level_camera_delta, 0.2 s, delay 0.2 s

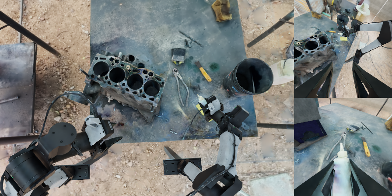R 289 858 127, -44 55 71, 81 -10 58, 34. L -105 551 -15, 75 61 26, 47 -22 -85, 48. Camera 981, 0 99 17, 100 0 0

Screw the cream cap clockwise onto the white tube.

R540543495484500499489 L500500500500500500501
